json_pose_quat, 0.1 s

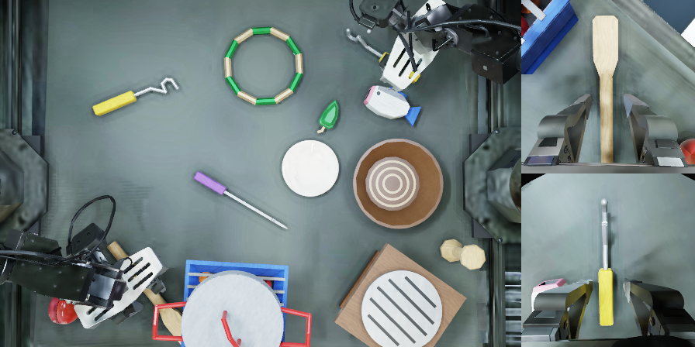R 228 -243 25, 11 15 -98, 83 -56 1, 37. L -192 185 23, -27 -21 -94, -63 78 1, 40. Camera -2 -3 844, 3 -1 -100, 0 -100 1
{"right": {"position": [0.228, -0.243, 0.025], "rotation": [0.041, -0.879, -0.468, -0.082], "gripper": 0.037}, "left": {"position": [-0.192, 0.185, 0.023], "rotation": [0.163, 0.330, -0.928, 0.054], "gripper": 0.040}}

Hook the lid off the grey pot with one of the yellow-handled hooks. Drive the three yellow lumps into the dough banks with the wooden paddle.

{"right": {"position": [0.224, -0.246, 0.009], "rotation": [0.039, -0.880, -0.468, -0.074], "gripper": 0.036}, "left": {"position": [-0.201, 0.176, 0.016], "rotation": [0.168, 0.331, -0.927, 0.059]}}
